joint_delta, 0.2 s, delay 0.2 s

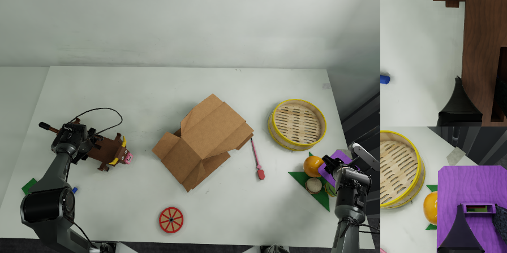R joints -29 77 -55 -17 43 29, 268 -499 174, 35 -42 -84, -76 -65 0, 39. L joints 10 106 -73 14 55 -69, 363 408 61, 7 23 -97, 95 -32 -1, 41. Camera 62 -21 943, 42 2 -91, 2 -100 -2

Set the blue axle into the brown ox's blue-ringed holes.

R500500500500501499461 L497500508503488500459
